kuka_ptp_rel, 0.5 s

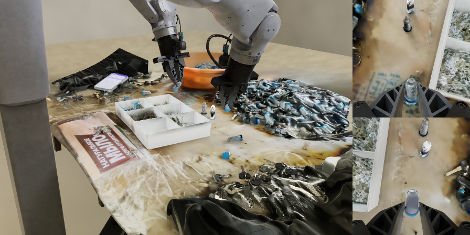R joints -21 -49 -2 -64 21 16 60, 484 -181 75, 2 33 -94, 100 -4 1, 16. L joints -11 -80 68 -68 -92 3 -33, 485 69 75, 6 -37 -93, -99 -16 0, 15. Camera -125 -849 396, 51 77 -37, 83 -55 0

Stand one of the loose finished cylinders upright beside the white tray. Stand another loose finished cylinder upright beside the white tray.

R: PTP_REL {A1 -11.93, A2 -9.07, A3 9.58, A4 23.40, A5 15.48, A6 -25.79, A7 0.80}
R: GRIP(11.6)
L: PTP_REL {A1 22.19, A2 1.87, A3 -13.27, A4 24.68, A5 -1.82, A6 -23.03, A7 -11.23}
L: GRIP(9.9)
